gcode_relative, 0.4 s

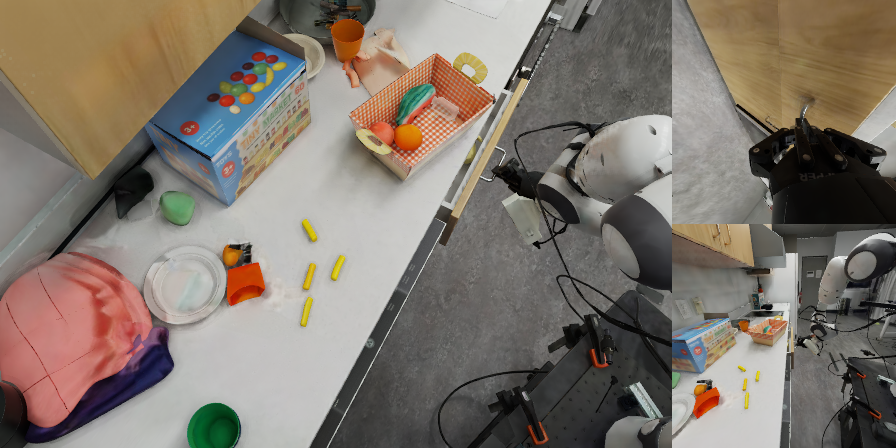R 585 -287 -109, 78 -17 -60, 62 22 75, 9. Camera 348 439 906, 34 -29 -89, -65 -76 0

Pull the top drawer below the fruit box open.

G91 G1 X-48.8 Y-17.9 Z0.4 A-1.7 B3.3 C-0.5 S0.0
